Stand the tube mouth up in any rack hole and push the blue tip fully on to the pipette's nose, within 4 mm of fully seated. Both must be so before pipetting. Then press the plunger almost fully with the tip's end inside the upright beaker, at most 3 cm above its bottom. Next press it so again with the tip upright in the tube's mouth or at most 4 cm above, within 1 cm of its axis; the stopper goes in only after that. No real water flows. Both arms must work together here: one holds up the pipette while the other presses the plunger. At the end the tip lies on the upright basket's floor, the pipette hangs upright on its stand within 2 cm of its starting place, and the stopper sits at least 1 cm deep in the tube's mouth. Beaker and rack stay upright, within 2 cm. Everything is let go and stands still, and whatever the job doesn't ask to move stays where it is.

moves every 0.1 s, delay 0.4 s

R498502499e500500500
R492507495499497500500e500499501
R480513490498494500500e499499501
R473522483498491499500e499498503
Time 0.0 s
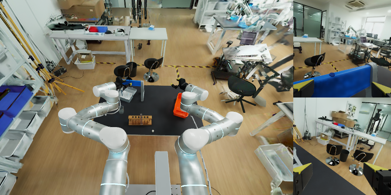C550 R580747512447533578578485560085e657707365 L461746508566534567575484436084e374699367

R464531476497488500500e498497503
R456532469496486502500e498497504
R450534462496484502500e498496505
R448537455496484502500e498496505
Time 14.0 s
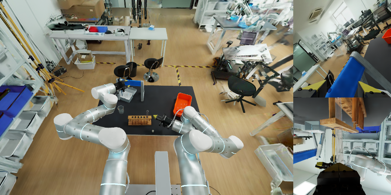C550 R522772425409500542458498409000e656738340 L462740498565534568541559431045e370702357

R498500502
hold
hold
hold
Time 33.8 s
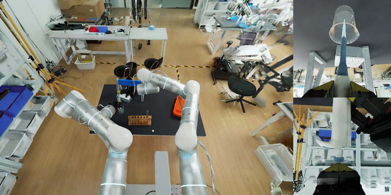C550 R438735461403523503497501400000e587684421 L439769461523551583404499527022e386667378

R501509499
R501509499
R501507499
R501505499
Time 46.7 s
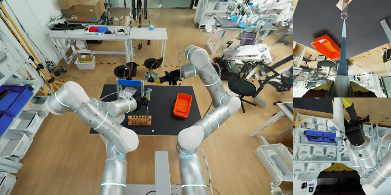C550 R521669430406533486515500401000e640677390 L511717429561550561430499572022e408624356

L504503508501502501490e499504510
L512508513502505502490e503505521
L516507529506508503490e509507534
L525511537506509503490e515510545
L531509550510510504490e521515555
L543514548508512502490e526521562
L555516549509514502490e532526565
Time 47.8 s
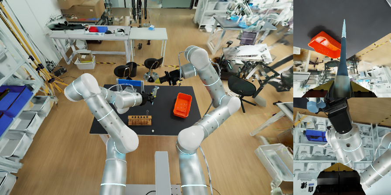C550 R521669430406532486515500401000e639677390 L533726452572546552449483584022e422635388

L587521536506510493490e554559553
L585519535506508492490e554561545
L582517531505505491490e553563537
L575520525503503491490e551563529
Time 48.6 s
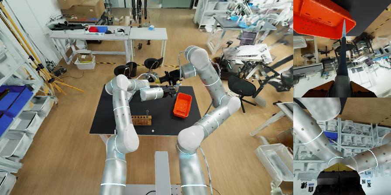C550 R521669430406532486515500401000e639677390 L590741476588526540466476591022e457672421

L525511511500499496490e521529502
L515506506e513518501
L507499505e505508500
L502497503
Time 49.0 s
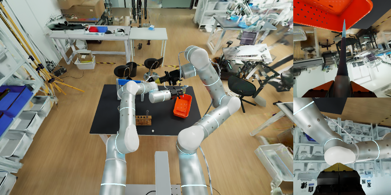C550 R521669430406532486515500401000e639677390 L609751480590519539465480591022e472690425

hold
hold
hold
hold
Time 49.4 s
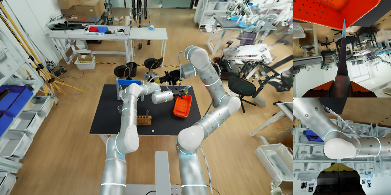C550 R521669430406532486515500401000e639677390 L612751481590517539464480591022e475695426

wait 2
L502519501e510516499
L502558501500500499490e526545497
L500575499e529555494
L501554497e518536495
L502514501
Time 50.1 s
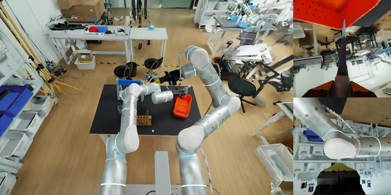C550 R521669430406532486515500401000e639677390 L612753482590516540464480591022e477699425

L501494505
L500496503
L500497501
L500498501
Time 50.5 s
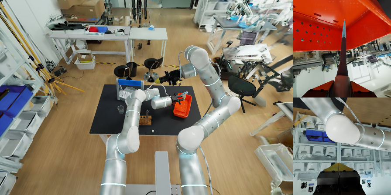C550 R521669430406532486515500401000e639677390 L612773481590517539464480591022e484710424

hold
hold
hold
R500501501e501501500
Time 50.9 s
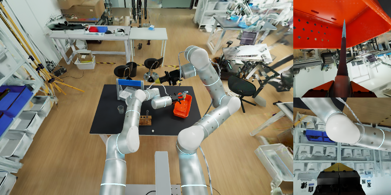C550 R521669430406532486515500401000e640677390 L612772482590516539464481591022e484711424

R498506506500502501500e504501496
R497513513500506502500e508499490
R499523520500509502500e514498483
R503533525500512502500e518496477
R506541532500515501500e520495472
R513549536501517501500e522494468
R520554538502519501500e523493463
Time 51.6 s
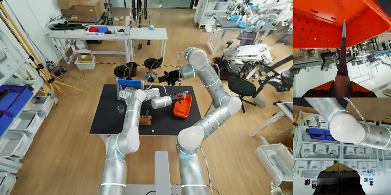C550 R519672434404528492509502400000e642677387 L612772482590516539464480591022e484710424

R531561541502522500500e524493458
R541565540504523499500e523492454
R551567537505523499500e521491452
R560567533505524498500e518490450
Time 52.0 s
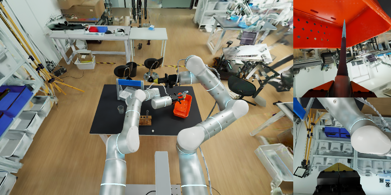C550 R521686449404522516485506401000e649675376 L612772482590516539464480591022e484710424

R569566528504526497500e516490448
R574563519505525496500e514490447
R574559508505523495500e510491449
R577554505505523496500e508492451
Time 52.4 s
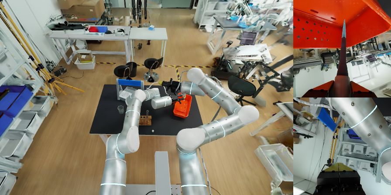C550 R542710468417517553450516415000e656672356 L612772482590516539464480591022e484710424

R575548499504522496500e505493453
R567542489504519495500e503493457
R560534488503517496500e501493463
R550527488502514496500e500494470
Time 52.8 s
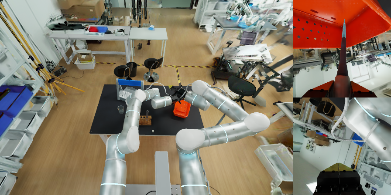C550 R567727474436513576428527435000e659669340 L612772482590516539464480591022e484710424

R536520488501510497500e499496478
R523512492500506498500e499497486
R510505495e499498493
R504500498
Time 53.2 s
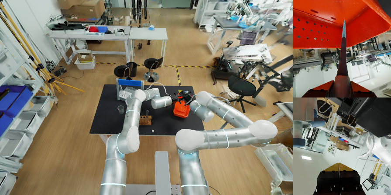C550 R589739471457511590417535456000e660667327 L612772482590516539464480591022e484710424

R502499500
R502499500
hold
hold
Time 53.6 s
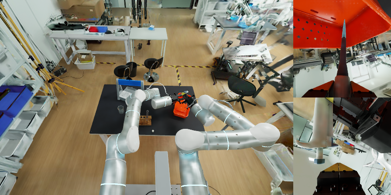C550 R595743469462512592416536460000e660666323 L612772482590516539464480591022e484710424

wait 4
R500504501
R500508503
R500511504
R499511503
R499510503
R499509503
R498507502
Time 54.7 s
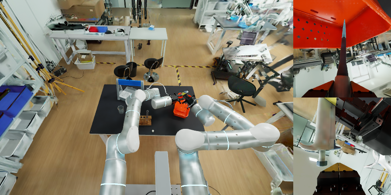C550 R596744470462512592416537461000e660668323 L612772482590516539464480591022e484710424

R499506502
R499506502
R500507502
R499507501
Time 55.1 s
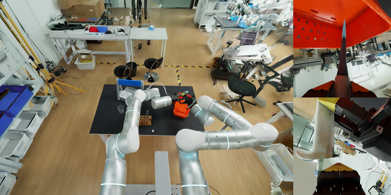C550 R596747471462512592416537461000e661670325 L612772482590516539464480591022e484710424

R499507501
R499507501
R500508501
R500508501
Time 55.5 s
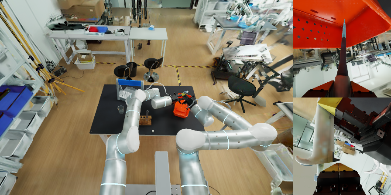C550 R596748471462512592416537461000e661672325 L612772482590517540464480591022e484710424

R500508501
R500508501
R500509501
R500508501
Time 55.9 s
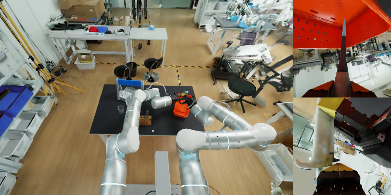C550 R597750472462511592416537461000e662674326 L612772482590517540464480591022e484710424

R501507500
R501506500 L500498499
R501506499 L500498499
R502506499 L501498499
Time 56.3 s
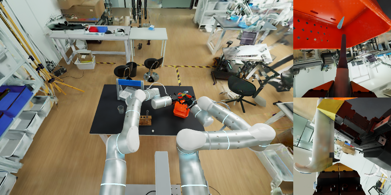C550 R597751473462511592416537460000e662675326 L612772482590517540464480591022e484710424

R502506499 L501498499
R502505499 L501497499
R502505500 L501497499
R502505500 L501497499
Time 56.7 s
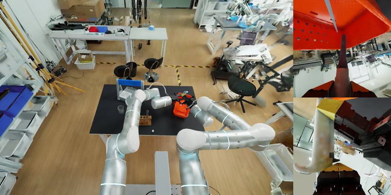C550 R596751473462511592416537460000e662675327 L611772482590517540464480591022e484710424

R502505499 L501497499
R502505499 L501497499
R502505500 L501497499
R502505500 L501497499
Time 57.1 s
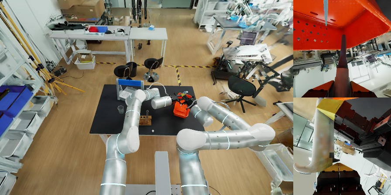C550 R596751473462511592416537460000e662676327 L611773482590517540464480591022e484710424

R502505499 L501497499
R502505499 L501497499
R502505500 L501497499
R502505500 L501497499
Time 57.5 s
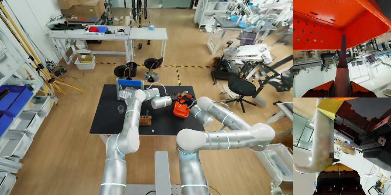C550 R596751473462511592416537460000e662676327 L611773482590517540464480591022e484710424

R502505499 L501497499
R502505499 L501497499
R502505500 L501497499
R502505500 L501497499
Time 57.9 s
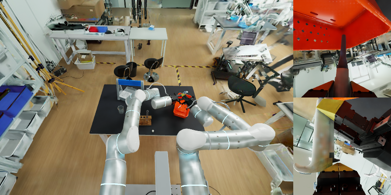C550 R596751473462511592416537460000e662676327 L611773482590517540464480591022e484710424

R502505499 L501497499
R502505499 L501497499
R502505500 L501497499
R499495496 L501497499
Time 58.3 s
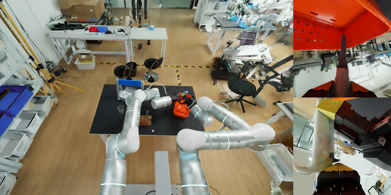C550 R596751473462511592416537460000e662676327 L611773482590517540464480591022e484710424

R497486493 L501497499
R499479482 L501498500
R503476472
R506476466501500500540
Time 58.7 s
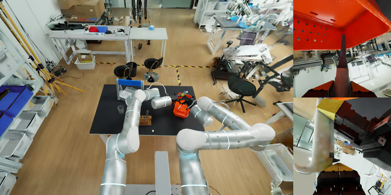C550 R596751472462512592416536460000e662674325 L611772482590517539464480591022e484710424

R506475467501500500540
R503483480501500500530
R501492493501500500511
R499498499
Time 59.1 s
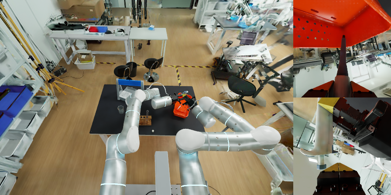C550 R597742461462512592416537460019e660668316 L612771482590516539464480591022e484710424

hold
hold
hold
hold
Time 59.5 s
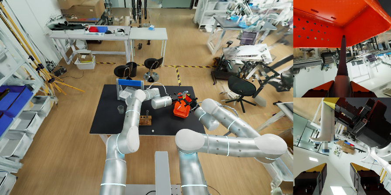C550 R598739458462512592416537460040e658667308 L612771482590516539464480591022e483710424

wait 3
L500487500
L500473500
L480462497500499499490
L460463493
L448477485498499502490
L447477485499499503490
L448475484499499502490e459458495
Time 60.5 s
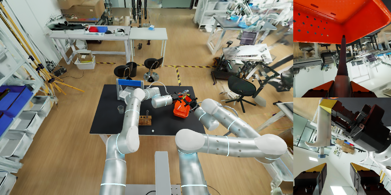C550 R598739458462512592416537460040e658667308 L610761483590514541462480590022e480703425

L448472487e454461493
L443473488498498501490e453461490
L440476490499497503490
L445472490499497501490
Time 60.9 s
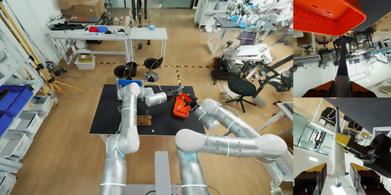C550 R598739458462512592416537460040e658667308 L592749479589515542461480590022e468687425

L447467489
L447467489500498500490
L447465492501497501490
L448467490500497501490
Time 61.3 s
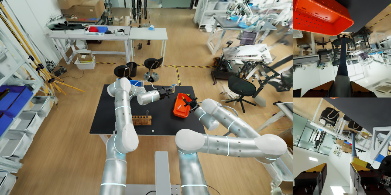C550 R598739458462512592416537460040e658667308 L571738475588516545458481589022e452672421

L447465491500497500490e463463467
L466477495e475479478
L485489500
L499499498
